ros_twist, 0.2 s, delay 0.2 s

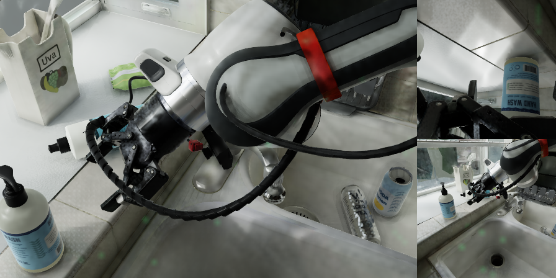R 727 226 80, 53 56 -64, -78 62 -10, 87. Camera 379 522 569, 35 -64 -68, -87 -49 0

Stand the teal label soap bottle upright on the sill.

twist: {linear: {x: 0.053, y: -0.096, z: 0.005}, angular: {x: -0.64, y: 0.24, z: -0.10}}
gripper: {position: 0.087}
